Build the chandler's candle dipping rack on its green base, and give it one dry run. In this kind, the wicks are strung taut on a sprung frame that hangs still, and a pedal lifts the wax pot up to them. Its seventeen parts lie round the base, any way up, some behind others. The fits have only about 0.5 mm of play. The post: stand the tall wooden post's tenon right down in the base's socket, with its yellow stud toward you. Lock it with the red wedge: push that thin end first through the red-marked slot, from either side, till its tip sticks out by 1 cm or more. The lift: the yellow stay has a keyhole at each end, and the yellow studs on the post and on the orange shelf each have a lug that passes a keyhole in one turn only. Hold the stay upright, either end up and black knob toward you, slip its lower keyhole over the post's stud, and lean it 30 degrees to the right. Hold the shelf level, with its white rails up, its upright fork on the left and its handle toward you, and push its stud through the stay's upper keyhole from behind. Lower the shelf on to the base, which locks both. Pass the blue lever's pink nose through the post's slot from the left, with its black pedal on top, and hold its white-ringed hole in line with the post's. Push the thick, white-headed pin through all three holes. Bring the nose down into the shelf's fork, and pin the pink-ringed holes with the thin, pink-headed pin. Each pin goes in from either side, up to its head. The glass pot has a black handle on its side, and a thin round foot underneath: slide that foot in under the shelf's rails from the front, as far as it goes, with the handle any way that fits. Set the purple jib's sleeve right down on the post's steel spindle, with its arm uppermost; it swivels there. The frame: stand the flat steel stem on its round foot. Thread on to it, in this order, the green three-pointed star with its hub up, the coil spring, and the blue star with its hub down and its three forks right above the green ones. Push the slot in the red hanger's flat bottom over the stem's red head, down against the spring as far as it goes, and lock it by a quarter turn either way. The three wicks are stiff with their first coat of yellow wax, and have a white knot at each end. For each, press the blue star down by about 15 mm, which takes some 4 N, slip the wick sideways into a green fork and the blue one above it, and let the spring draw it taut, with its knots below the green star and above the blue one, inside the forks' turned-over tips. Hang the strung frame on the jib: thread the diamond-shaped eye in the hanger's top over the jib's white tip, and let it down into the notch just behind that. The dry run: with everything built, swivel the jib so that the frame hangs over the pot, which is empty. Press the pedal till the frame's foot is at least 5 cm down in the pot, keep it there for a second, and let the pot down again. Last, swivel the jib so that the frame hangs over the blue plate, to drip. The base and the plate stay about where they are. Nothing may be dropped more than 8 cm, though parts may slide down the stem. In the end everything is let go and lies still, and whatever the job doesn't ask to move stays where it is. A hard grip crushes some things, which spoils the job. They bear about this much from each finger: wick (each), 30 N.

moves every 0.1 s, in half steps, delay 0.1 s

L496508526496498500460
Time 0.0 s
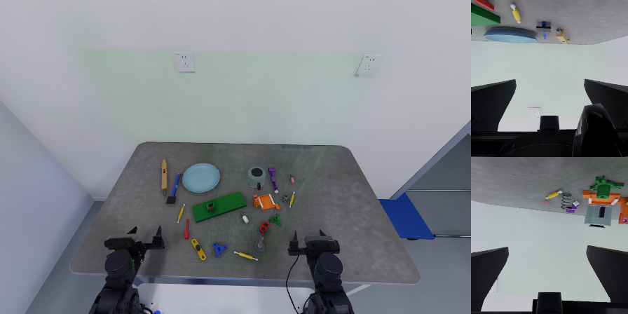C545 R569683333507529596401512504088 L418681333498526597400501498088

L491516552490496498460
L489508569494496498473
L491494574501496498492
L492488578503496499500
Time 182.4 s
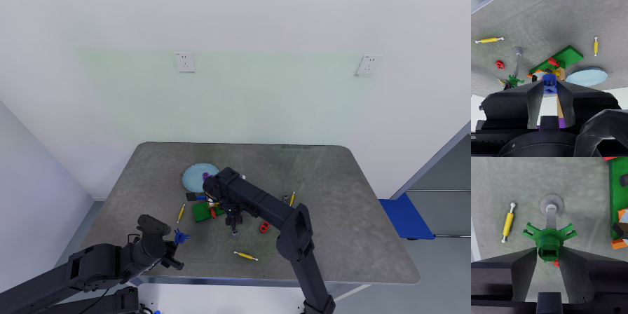C545 R502681341519598498492503600022 L453660309528577557411499546014

R497508501
R499504502
hold
hold
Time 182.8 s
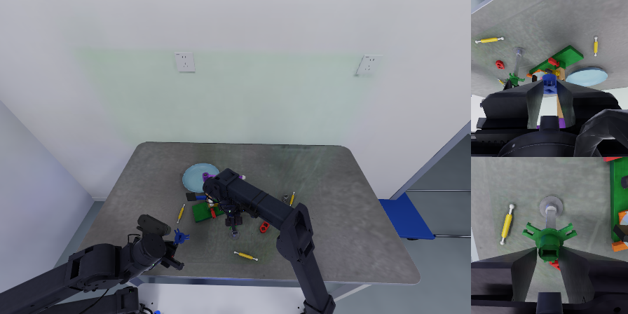C545 R502683341519598498492503600022 L453660309528577557411499546014

hold
R499504502
R500510500
R500516500
R497510501
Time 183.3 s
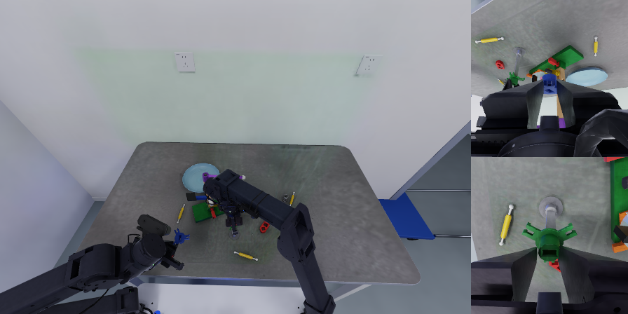C545 R502684341519598499492503600022 L453660309528577557411499546014

R497508501
R498512499
R500516500
R500510500
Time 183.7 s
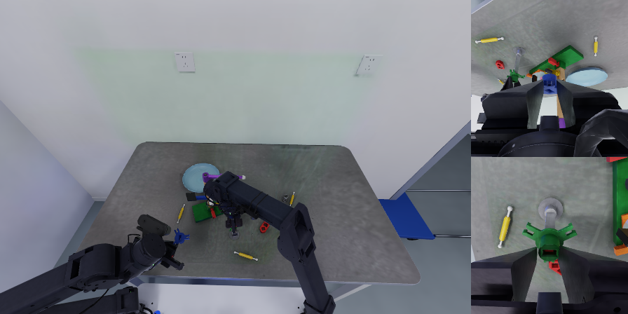C545 R502686341519598499492503600022 L453660309528577557411499546014

hold
hold
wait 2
R500516500
R497530501
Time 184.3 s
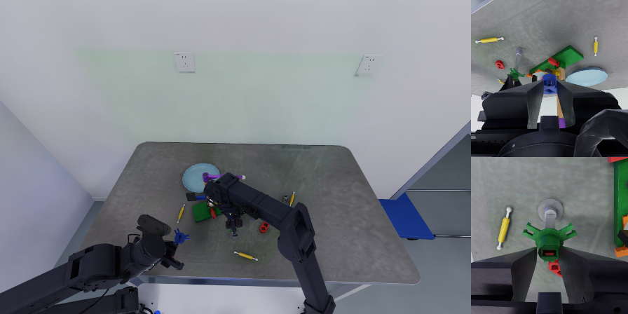C545 R502687341518598499491502600022 L453660309528577557411499546014

R497540501
R497544501
R497546501
R497546503
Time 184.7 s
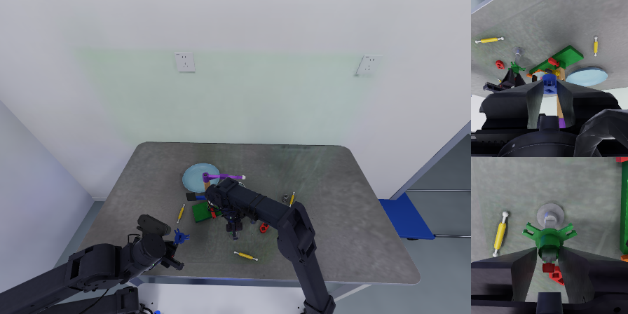C545 R502693341518598499491502600022 L453660309528577557411499546014

R497528501500500500514
R497512501500500500512
R499504502500500500510
hold
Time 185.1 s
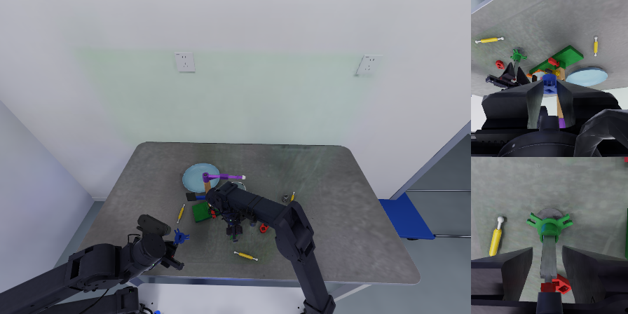C545 R502698341518598499491502600032 L453660309528577557411499546014

R502500501
R506496500
R534476500500498500500
R559458501501494498500
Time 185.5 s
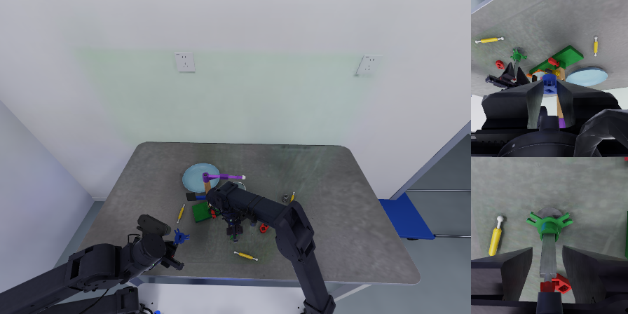C545 R502698341518598499491502600033 L453660309528577557411499546014

R568468500503480497500
R562492494504466495500
R555508497503458497500
R548506508505454498500
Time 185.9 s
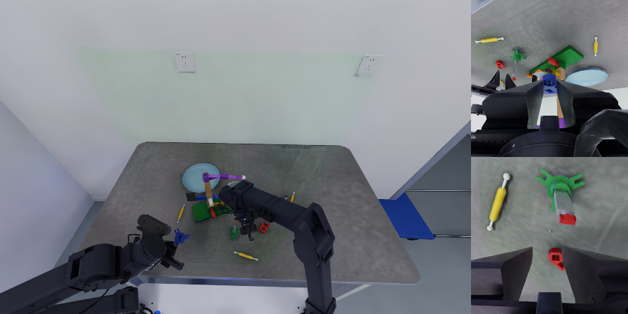C545 R514693340520598502482502598033 L453660309528577557411499546014

R547504518507454498523
R546504520507454498523
R545504521507454498514
R546504526508454497500
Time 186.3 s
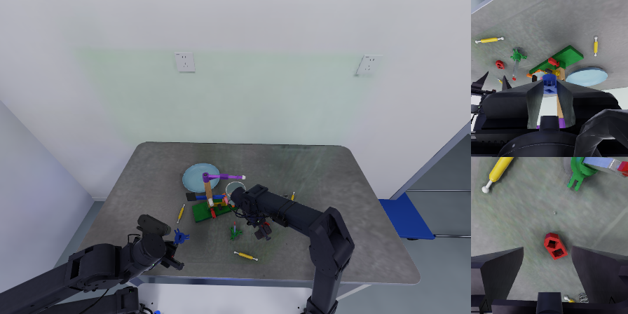C545 R525695342519598510453500588054 L453660309528577557411499546014

R542504529508454497500
R542504531508454497500
R540502535510454497500
R540502536510454497500
